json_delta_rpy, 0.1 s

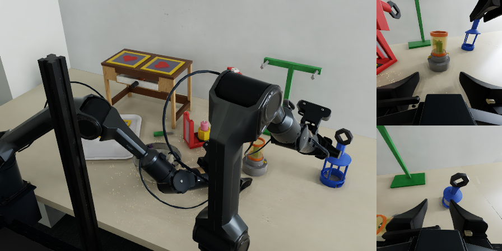R 407 -401 139, 80 -19 -57, -24 -97 -1, 50. L 341 -214 24, 83 -46 -32, -48 -88 -1, 95. Camera -442 -448 706, 75 37 -54, 44 -90 0

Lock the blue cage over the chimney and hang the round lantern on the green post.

{"right": {"position": {"x": 1.1, "y": -5.1, "z": 0.2}, "rotation": {"roll": -0.4, "pitch": -0.8, "yaw": -0.5}}, "left": {"grip": 0.96}}
